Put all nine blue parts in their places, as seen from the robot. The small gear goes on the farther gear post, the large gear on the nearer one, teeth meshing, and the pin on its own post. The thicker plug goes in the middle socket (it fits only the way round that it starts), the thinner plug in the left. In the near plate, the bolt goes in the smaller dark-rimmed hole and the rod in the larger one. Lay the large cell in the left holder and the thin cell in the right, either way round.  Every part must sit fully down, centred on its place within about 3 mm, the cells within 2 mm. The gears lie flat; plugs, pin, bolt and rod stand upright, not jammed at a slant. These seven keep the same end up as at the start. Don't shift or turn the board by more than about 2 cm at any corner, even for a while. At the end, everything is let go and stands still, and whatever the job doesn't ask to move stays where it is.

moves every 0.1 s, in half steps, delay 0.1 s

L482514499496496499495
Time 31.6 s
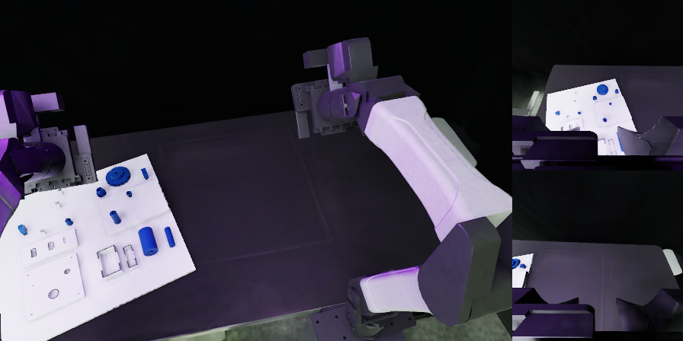C551 R531626382480568570597502526073 L413628349483571568597501523075

L464530495492494498495
L443548493489490497493
L433568494483490495500
L453568496483494493500
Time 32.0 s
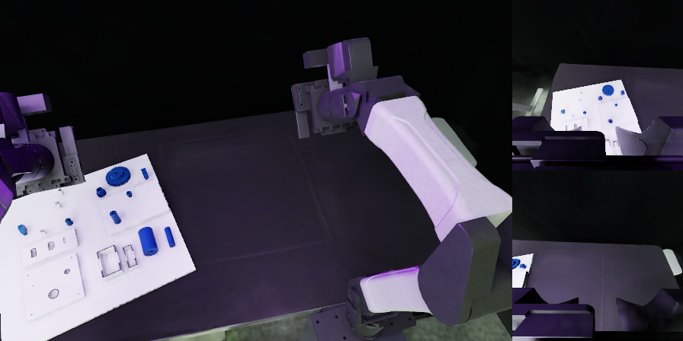C551 R531626382480568570597502526073 L405630349478572566595501530059

L456576493481496492496
L455578491482496490492
L464566493484498491500
L455570491482496490496
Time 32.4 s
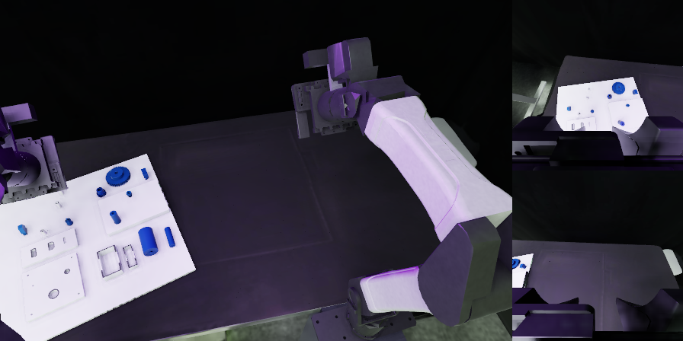C551 R531626382480568570597502526073 L395638348476577559593501536058

L455572491482496490494
L446574492482496490496
L440572490482494490500
L442566493484494491492
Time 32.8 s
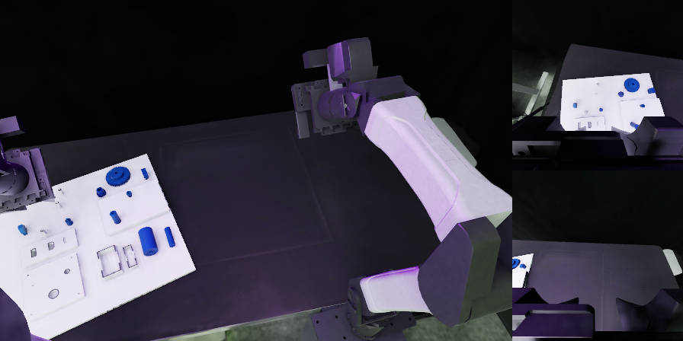C551 R531626382480568570597502526073 L387648346477583551591501541041

L442556497488494490500
L443550502490494491491
L443550502490494491500
L466538502492498493500
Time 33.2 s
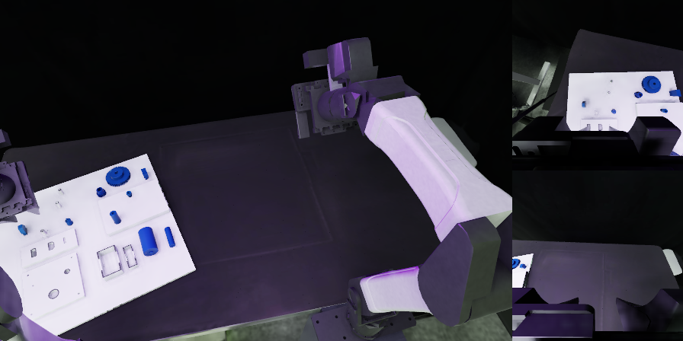C551 R531626382480568570597502526073 L377655345477587544589500546032

L473540500493498494500
L477538499493498494495
L471540500493498494500
L475536499493498494500
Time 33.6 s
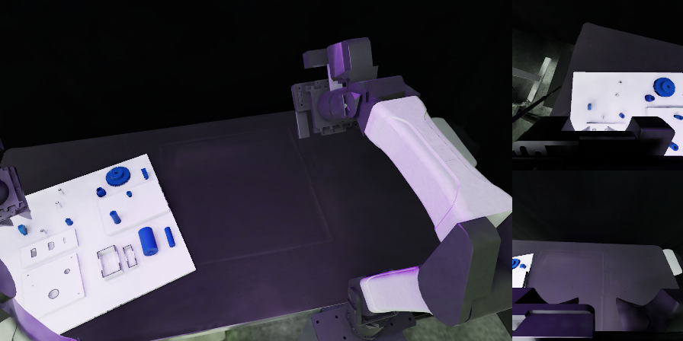C551 R531626382480568570597502526073 L372659345477589541588500548030

L482532499495500494500
L487528500495500494500
L487528500495500494500
L485528500495500494500
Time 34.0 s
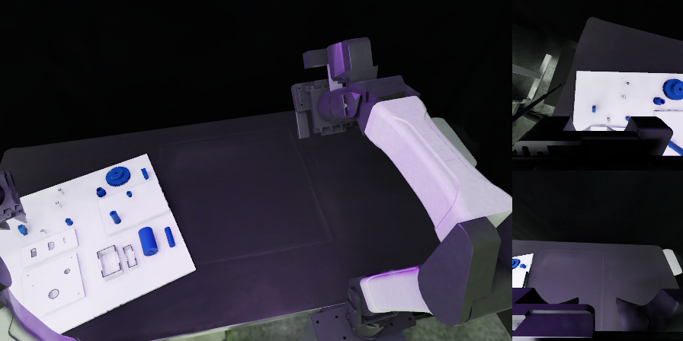C551 R531626382480568570597502526073 L370662345477589539587500549032

L486530498495500494500
L486530498495500494500
L488528498495500494500
L492524500495500494500
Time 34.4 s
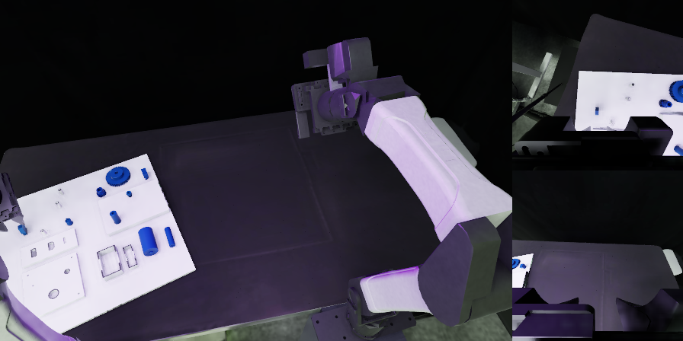C551 R531626382480568570597502526073 L367664344478590537586500551032

L498520499497500495500
L501518498
L502518499
L503518497497502495500
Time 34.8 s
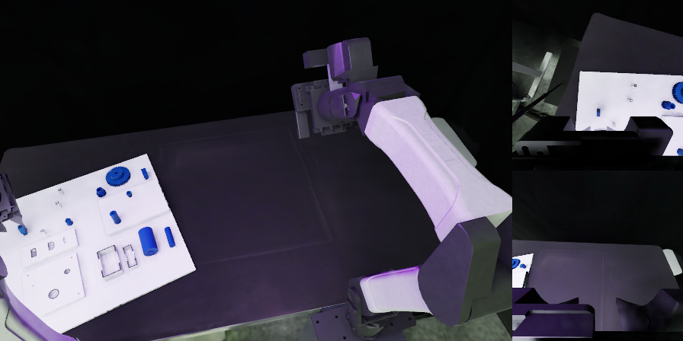C551 R531626382480568570597502526073 L367665345478590537586500551032

L503518497
L503514497
L502508499
hold
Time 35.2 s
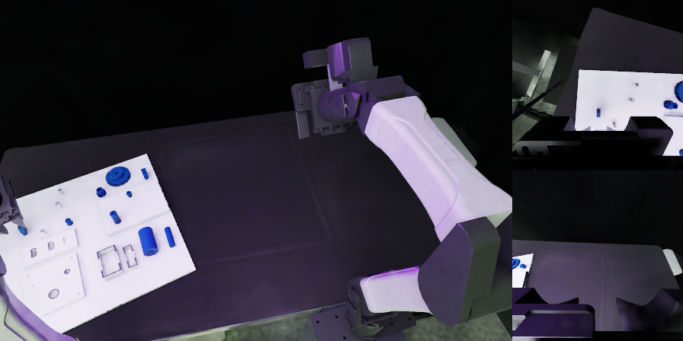C551 R531626382480568570597502526073 L367666344479591536586499550032

hold
hold
L495510509500502500500
L490518518500504500500
L490518520
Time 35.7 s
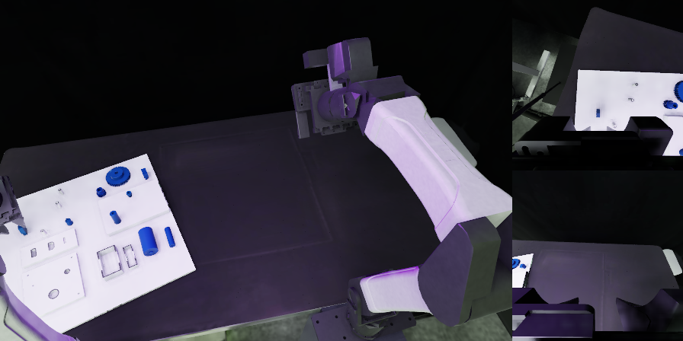C551 R531626382480568570597502526073 L367668345481591536587499550032

L489516522
L489506522
L489504522505504504500
L489504522503504503500
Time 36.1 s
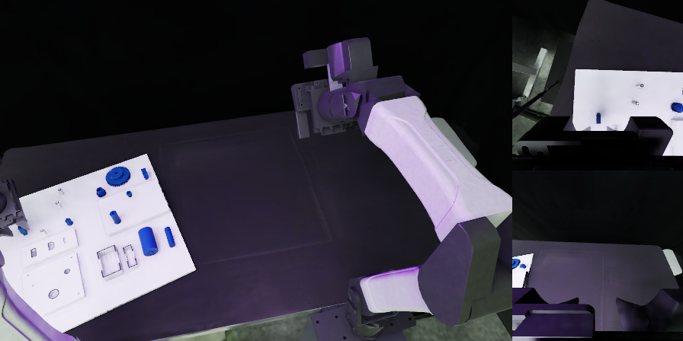C551 R531626382480568570597502526073 L366672346482592535587499549032

L490506518
L490508518
L493504515
L494500513
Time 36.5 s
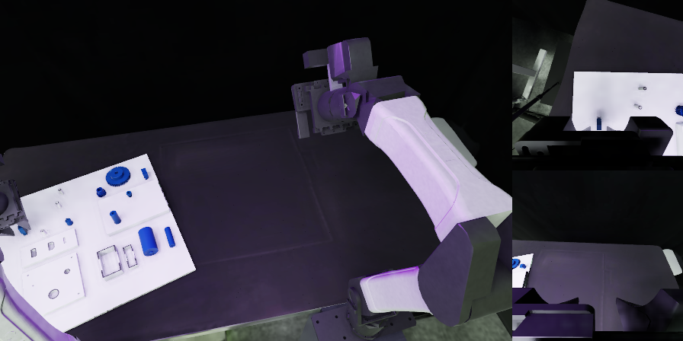C551 R531626382480568570597502526073 L365674347482592535588498548032

L495498511
L497496511
L497496510
L498496508
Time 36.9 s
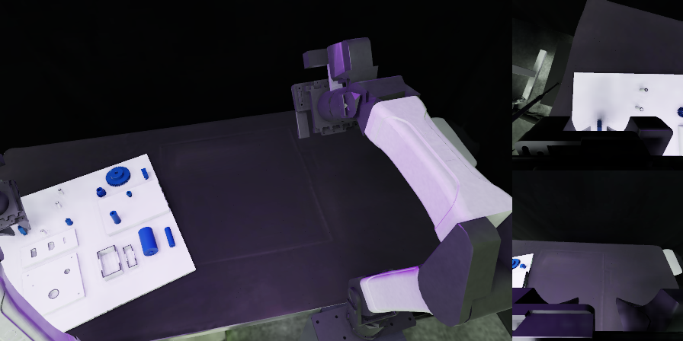C551 R531626382480568570597502526073 L364675348482591536588499548032

L500496508
L500496508
L500496508
L500496506
L501496504
hold
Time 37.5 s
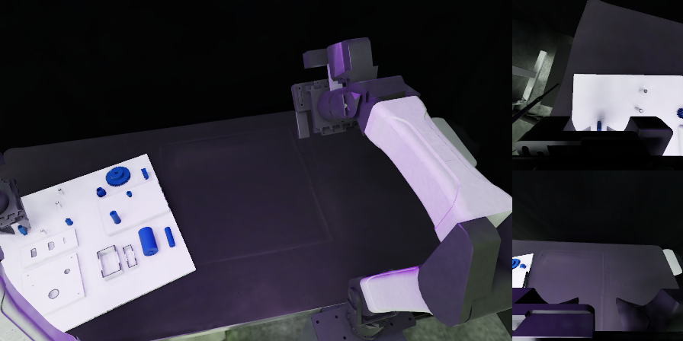C551 R531626382480568570597502526073 L364674349481591537588499548032

hold
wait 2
L500500500500500500469
L500500500500500500469
L500500500500500500481
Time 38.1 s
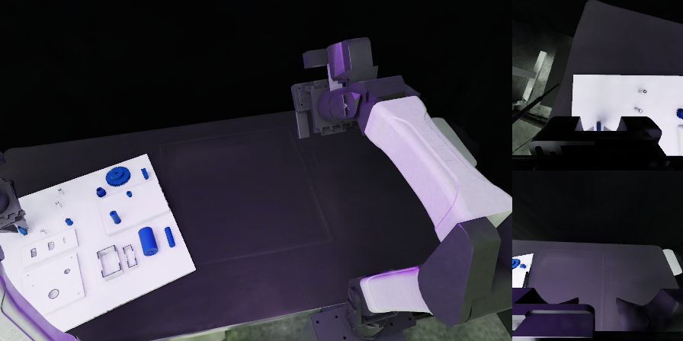C551 R531626382480568570597502526073 L364674349481591537588499548006

L500500500500500500494
L500500500500500500494
L500500500500500500494
L496478505501500502494
L491454510505500504494
L504432495502500501494
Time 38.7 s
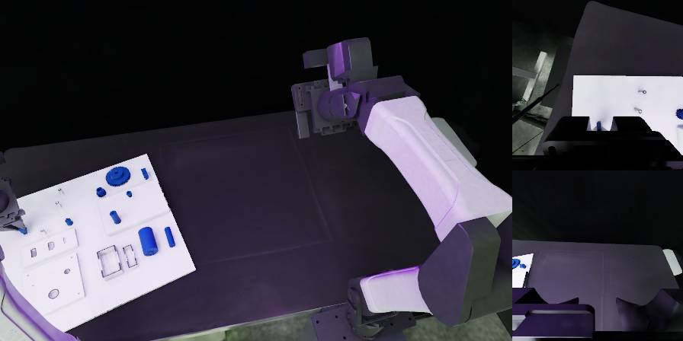C551 R531626382480568570597502526073 L363673350480590538588499548006

L521420473497500497494
L547432441493500494494
L562444420493500496494
L555464427495500496494
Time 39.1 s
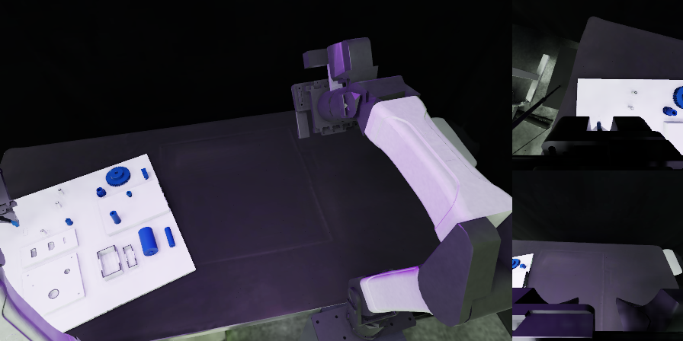C551 R531626382480568570597502526073 L365663347479590539588500547006

L556500425492502493494
L547522435492502493494
L546532437492502493494
L533518453
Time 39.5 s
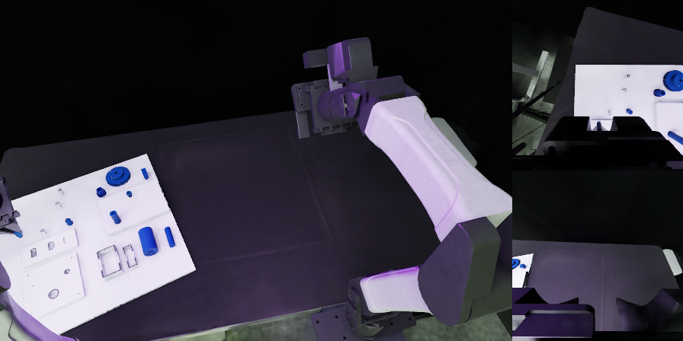C551 R531626382480568570597502526073 L374664338483592534588499547006

L514510475
L503510489505500506494
L500514492505500504494
L501516490
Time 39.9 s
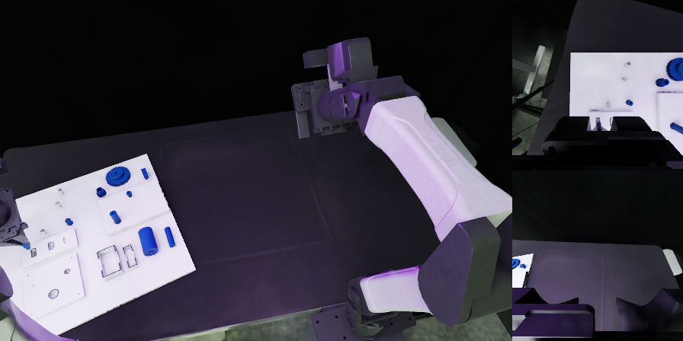C551 R531626382480568570597502526073 L376667335484593534589499546006

L501514490
L500516492
L501514490
L502514488
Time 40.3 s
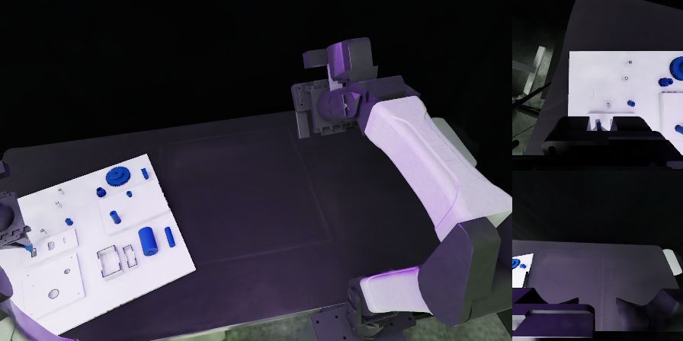C551 R531626382480568570597502526073 L376669335483592535589499546006

L502514488
L504514487
L505510485
L504508487
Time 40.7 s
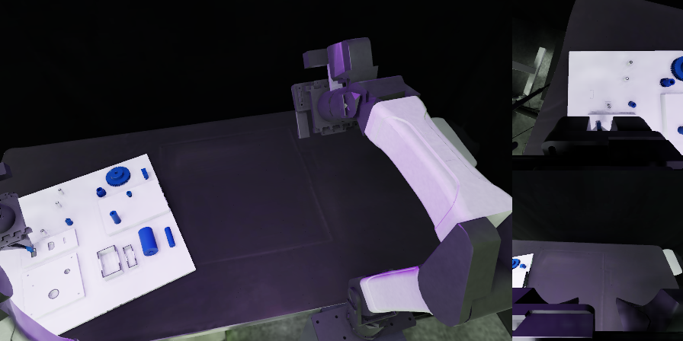C551 R531626382480568570597502526073 L376670336482592536589499546006

L504508487
L505508485
L504506487
L502500492
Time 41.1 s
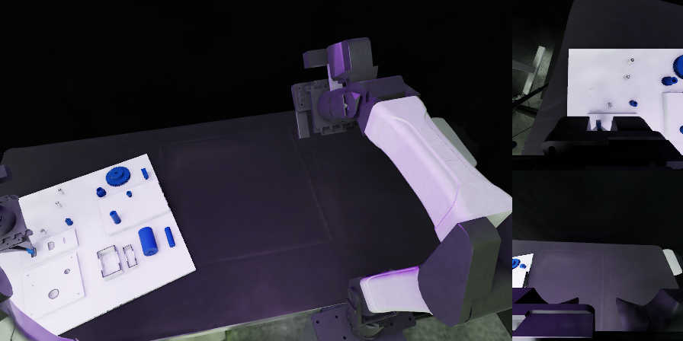C551 R531626382480568570597502526073 L376672334483592535589499546006

L501494498
L500494500
L500494500
L500496500
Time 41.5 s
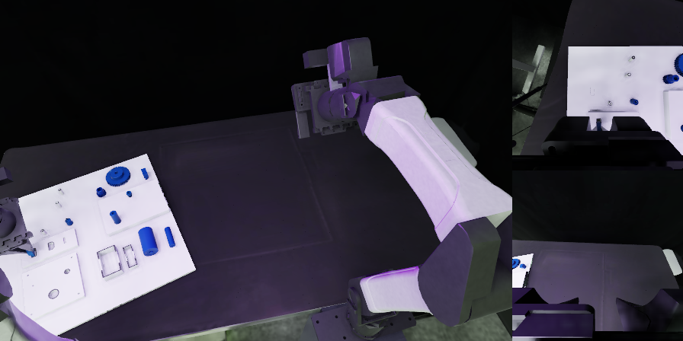C551 R531626382480568570597502526073 L376671334483592535589499546006

hold
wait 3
L499504502
L499506502
L499510502499500498494
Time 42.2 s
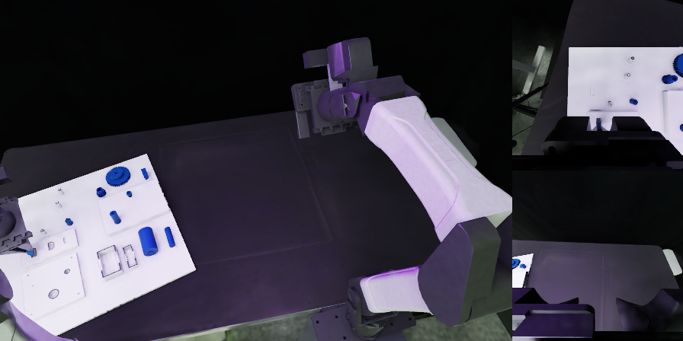C551 R531626382480568570597502526073 L376671334483592536589499546006

L499510502
L497514503497498497494
L496516505497498497494
L496516505497498497494
L496516505
L496514505
L496514505
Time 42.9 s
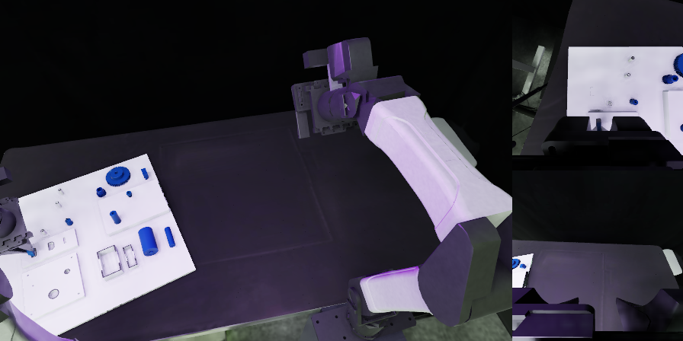C551 R531626382480568570597502526073 L376672334483592535589498546006

L496510505
L497506503
L499506502
hold
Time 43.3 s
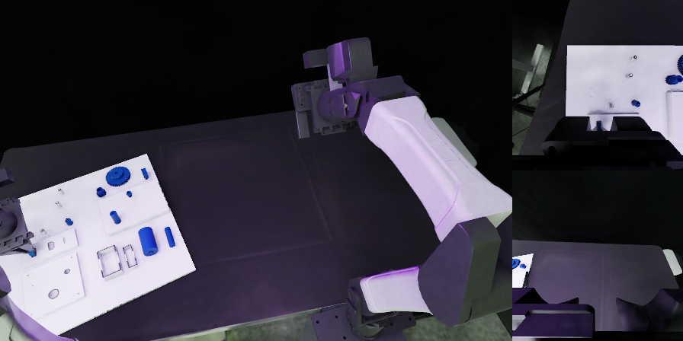C551 R531626382480568570597502526073 L376674334484593534589498546006

L500494500
L498494499
L498494499
L500494500
L500494500
L501494498
L499496498
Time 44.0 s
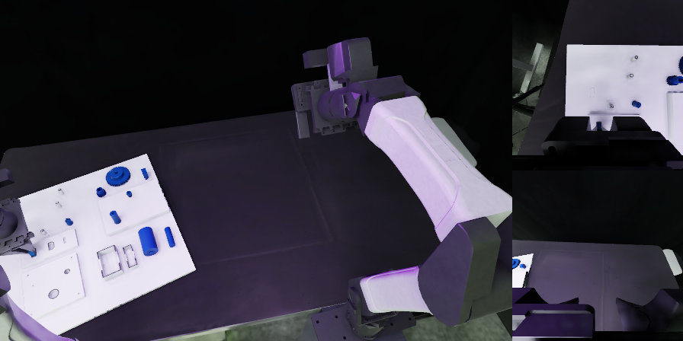C551 R531626382480568570597502526073 L376674335484593534588498547006

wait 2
L500502500
L500508500
L500508500502500501515
L500508500502500501515
L501508498502500501515
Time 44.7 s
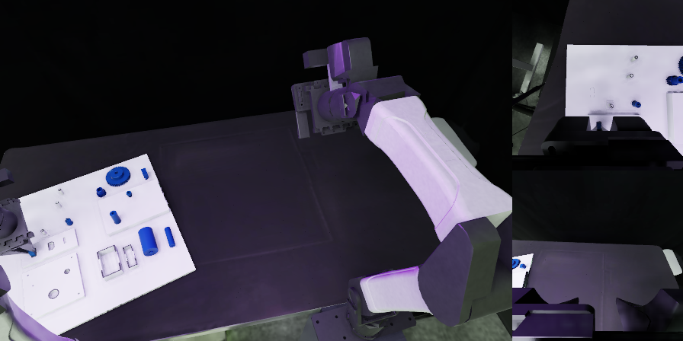C551 R531626382480568570597502526073 L376674335484593534588498547024

L501508498
L501508498
L502508499
L503506497
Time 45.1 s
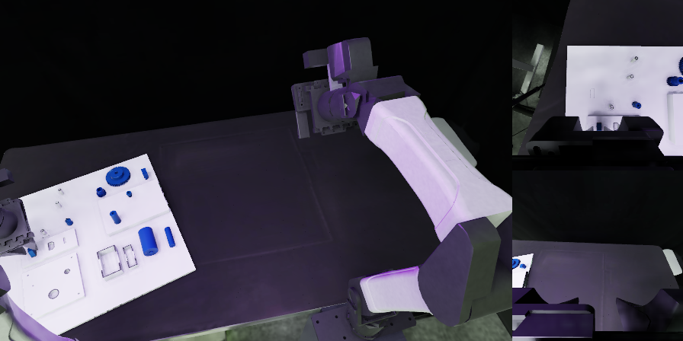C551 R531626382480568570597502526073 L376674335484592535588498547021

L497484503501500502500
L491460510505500504500
L496444505503500503500
L500430500500500500500
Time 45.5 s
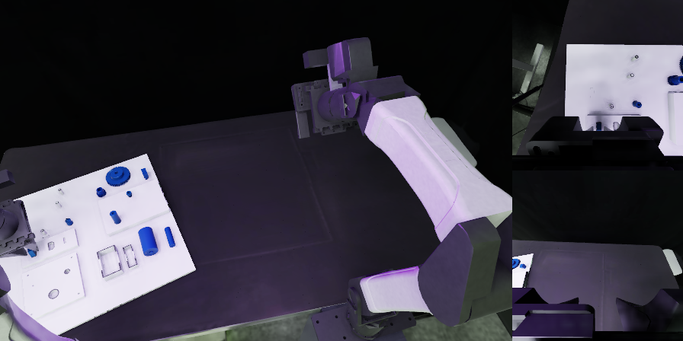C551 R531626382480568570597502526073 L375673335483592535588498547021

L514430508498496499500
L530440519499494498500
L548468533497488497505
L564490544499486498505
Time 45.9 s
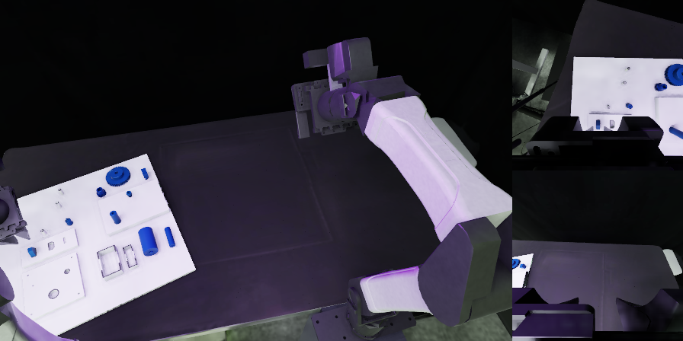C551 R531626382480568570597502526073 L377664338481591537587499549023

L548496533499486498500
L539502530500484500500
L527506529499482502500
L524508530499482502500
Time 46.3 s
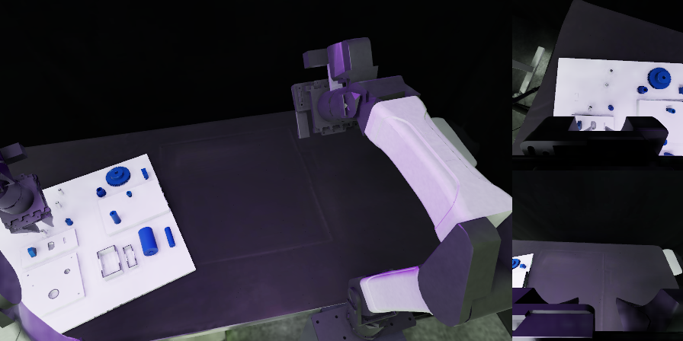C551 R531626382480568570597502526073 L385664344480591536585498553026

L526510531499486502500
L520518525499488502500
L511522518498490501500
L506528514496494499500
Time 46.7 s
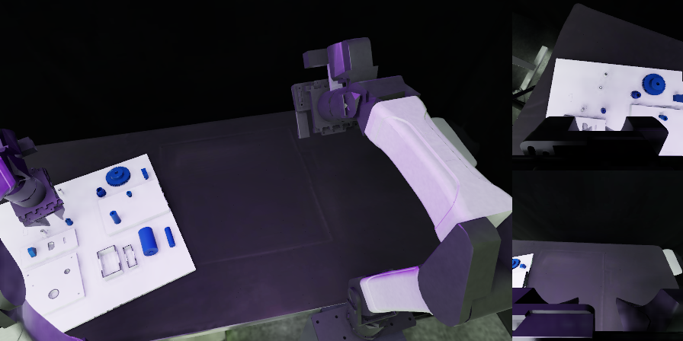C551 R531626382480568570597502526073 L389664349476590537583498556026

L508532509494496498500
L510532509494498498500
L512530510
L514530508
